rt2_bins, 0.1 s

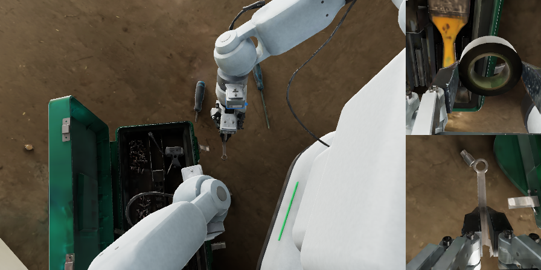R 262 -137 164, -12 41 -91, 93 36 4, 9. L 233 120 215, -3 10 -99, -82 -57 -3, 58. Camera 218 146 1100, 11 -28 -95, -93 -37 0

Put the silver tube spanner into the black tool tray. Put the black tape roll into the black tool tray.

0 135 136 130 129 128 130 255 134 133 129 130 128 133 213
